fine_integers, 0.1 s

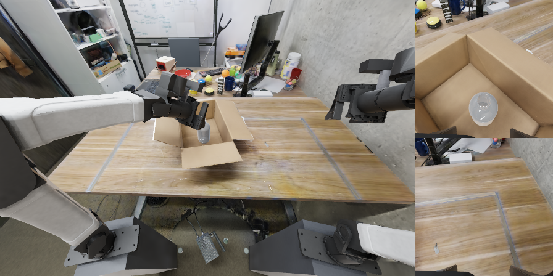R 331 -415 238, 75 -15 -65, -18 -98 2, 74. L 392 88 169, 67 -45 -59, -55 -83 0, 74. Camera -45 25 542, 68 2 -73, 2 -100 -1
33090,-41486,23837,27548,-2445,12761,7387,39171,8825,16922,24831,-7500,12520,7400

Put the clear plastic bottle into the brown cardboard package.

33087,-41486,23828,27557,-2445,12743,7389,38281,9516,21378,24544,-7387,12876,7400
